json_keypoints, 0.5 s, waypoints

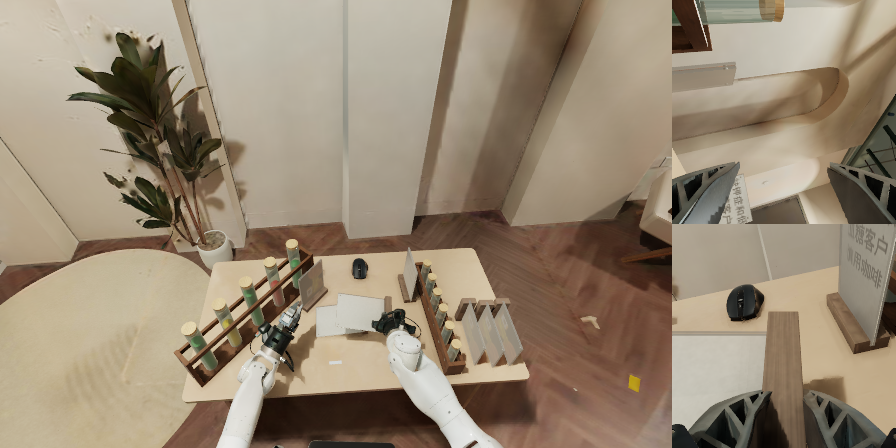R 605 -139 124, 85 7 -53, -3 -98 -18, 23. L 579 168 202, 82 -48 31, -33 4 94, 53. Camera -59 8 1243, 71 3 -71, 3 -100 -2
{"right": {"points": [504.0, -147.7, 187.8, 606.0, -118.1, 128.0, 604.7, -160.2, 120.4]}, "left": {"points": [480.2, 225.3, 165.1, 566.9, 169.6, 236.6, 590.9, 166.4, 167.7]}}

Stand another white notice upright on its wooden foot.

{"right": {"points": [430.0, -66.9, 237.8, 543.5, -73.5, 198.2, 540.6, -93.3, 198.3]}, "left": {"points": [440.7, 194.5, 125.6, 530.0, 138.7, 189.8, 548.9, 136.1, 135.4]}}
